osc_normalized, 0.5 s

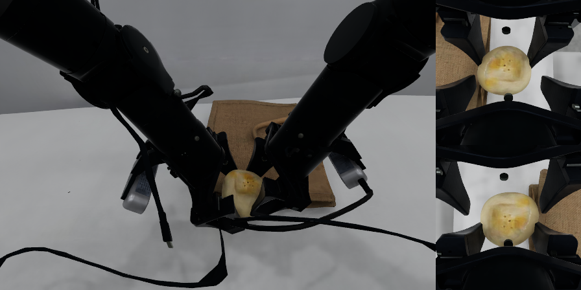R 230 -37 127, 0 46 -89, 100 -2 -1, 61. L 227 3 126, -2 -46 -89, -100 -2 3, 97. Camera 19 8 393, 77 3 -63, -1 -100 -5

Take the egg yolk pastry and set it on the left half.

[0.000, 0.000, 0.000, 0.000, 0.000, 0.000, -0.11, 0.002, 0.003, -0.004, 0.003, 0.006, 0.002, -0.44]
